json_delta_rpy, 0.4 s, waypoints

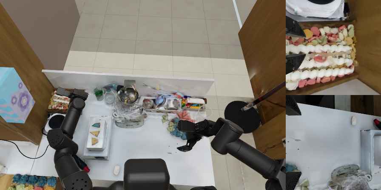R 325 -169 275, 0 50 -87, 100 0 0, 108. L 595 536 73, 16 51 -84, 98 -14 11, 37. Camera -6 7 1316, 49 2 -87, 6 -100 1

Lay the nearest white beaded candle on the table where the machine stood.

{"right": {"position": {"x": 0.1, "y": 0.2, "z": 0.0}}, "left": {"position": {"x": -2.6, "y": 1.2, "z": -3.6}, "rotation": {"roll": 0.0, "pitch": -0.2, "yaw": -0.1}, "grip": 0.00}}
